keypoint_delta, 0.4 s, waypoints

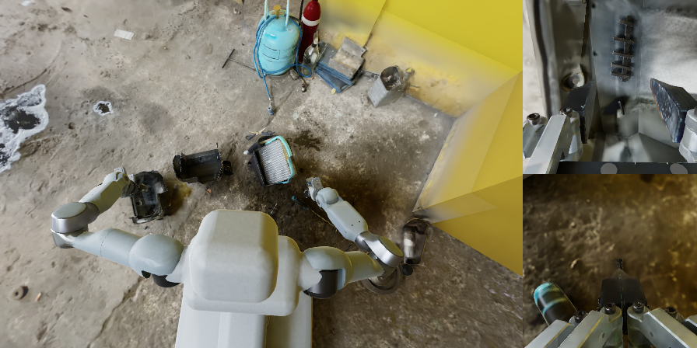R 263 1448 403, -16 91 39, 92 0 39, 0. L -633 1397 365, -4 99 10, 93 0 37, 45. Camera 1502, 1 95 32, 100 -1 0

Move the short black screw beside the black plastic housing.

R503533504474500486516500509 L500500500504500502496500498
